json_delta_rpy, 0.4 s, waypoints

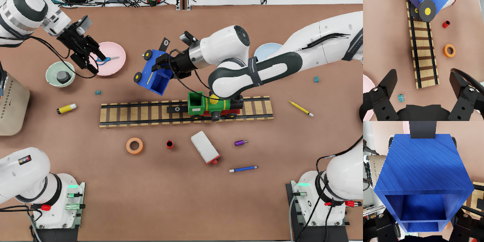R 415 100 234, 6 75 -66, -1 -66 -75, 73. L 446 332 240, -36 -55 -75, -92 10 37, 87. Camera -94 16 1035, 36 1 -93, -1 -100 -1

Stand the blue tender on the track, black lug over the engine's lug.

{"right": {"position": {"x": -27.2, "y": 27.0, "z": -2.3}, "rotation": {"roll": -13.0, "pitch": 25.1, "yaw": -29.1}, "grip": 0.38}, "left": {"position": {"x": -18.1, "y": 40.9, "z": 4.5}, "rotation": {"roll": 12.2, "pitch": -7.7, "yaw": -0.8}, "grip": 0.99}}
